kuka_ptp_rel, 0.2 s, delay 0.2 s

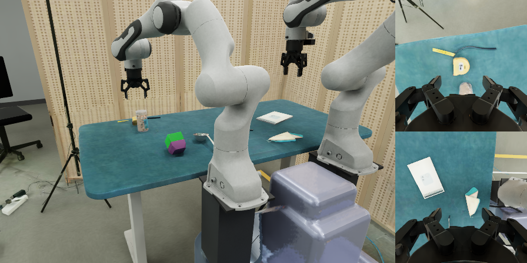R joints 0 -39 0 -154 -1 111 44, 317 -255 285, -6 -1 -100, -100 -2 6, 85. L joints 13 40 1 -80 -1 120 -23, 706 422 147, 0 0 -100, -13 -99 0, 85. Camera -679 653 500, 86 -36 -37, -39 -92 0

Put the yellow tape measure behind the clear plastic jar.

L: PTP_REL {A1 -0.02, A2 0.08, A3 0.03, A4 0.09, A5 -0.03, A6 -0.02, A7 0.02}
